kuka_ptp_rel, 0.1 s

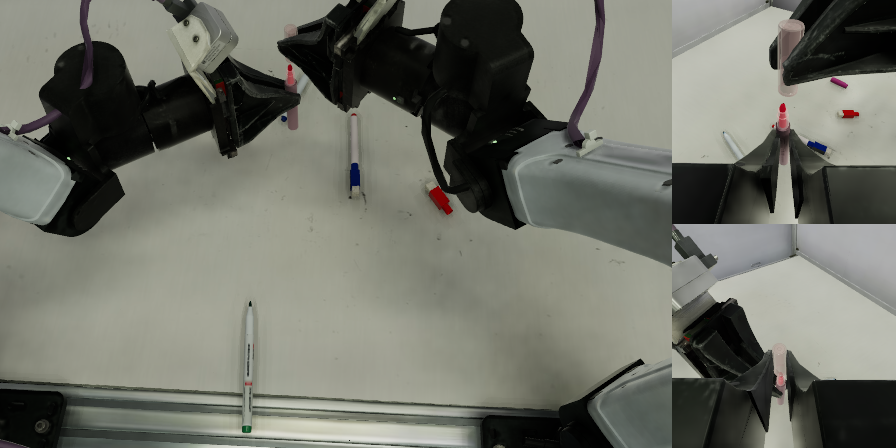R joints 33 86 39 45 -26 1, 330 -9 214, 54 84 -1, 84 -54 -2, 13. L joints -32 101 32 66 25 -1, 331 6 135, 53 -85 -4, -85 -53 2, 11. Camera -99 -65 704, 44 2 -90, 5 -100 1

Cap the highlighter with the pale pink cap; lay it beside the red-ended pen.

R: PTP_REL {A1 0.03, A2 -0.07, A3 -0.08, A4 -0.02, A5 0.03, A6 -0.20}
R: GRIP(0.0)
L: PTP_REL {A1 0.01, A2 0.22, A3 0.08, A4 0.05, A5 0.04, A6 0.41}
L: GRIP(0.0)
